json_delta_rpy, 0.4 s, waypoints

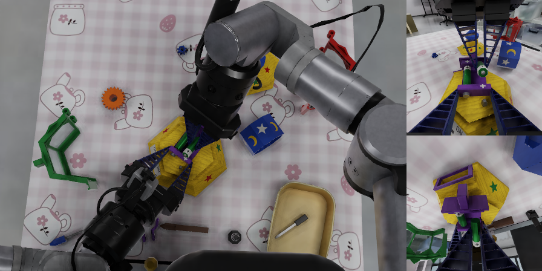R 337 36 90, -37 25 -89, -60 -80 2, 14. L 312 68 64, 78 -56 -28, -59 -81 0, 52. Camera 162 15 968, 21 1 -98, 3 -100 0

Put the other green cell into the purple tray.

{"right": {"position": {"x": -0.4, "y": -0.1, "z": -5.7}, "rotation": {"roll": -0.1, "pitch": 0.3, "yaw": -0.1}, "grip": 0.00}, "left": {"position": {"x": -0.1, "y": -0.2, "z": 0.1}, "grip": 0.11}}
